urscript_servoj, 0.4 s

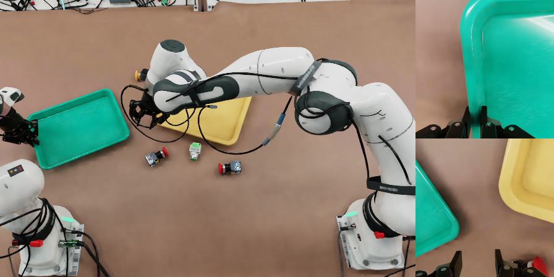R joints 44 53 23 -73 7 136 57, 331 216 99, -21 37 -90, -13 -93 -35, 42. L joints 34 -1 -13 -159 -13 145 11, 295 624 49, -17 -21 -96, 37 -92 14, 14. Camera -242 -20 1168, 43 1 -90, -2 -100 -2
servoj([0.7708, 0.9320, 0.4027, -1.2738, 0.1167, 2.3797, 1.0032]) # right
rq_move(133) # right
servoj([0.5969, -0.0180, -0.2223, -2.7816, -0.2237, 2.5236, 0.1961]) # left
rq_move(214) # left

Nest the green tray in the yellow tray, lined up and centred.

rq_move(135) # right
servoj([0.5086, 0.0502, -0.3015, -2.6561, -0.0718, 2.4332, 0.2501]) # left
rq_move(254) # left
